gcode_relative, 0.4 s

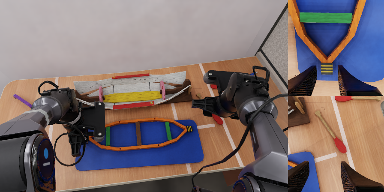R 243 -251 115, 30 -13 -94, -27 -96 4, 48. L 250 167 30, 2 -1 -100, -100 0 -2, 32. Camera -31 6 646, 56 -7 -83, -12 -99 0

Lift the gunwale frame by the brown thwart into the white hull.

T1 G91 G1 X-10.5 Y99.0 Z-21.6 A1.7 B1.1 C5.7 S49.6
T2 G91 G1 X3.7 Y24.3 Z26.9 A-2.7 B-4.7 C27.8 S32.0
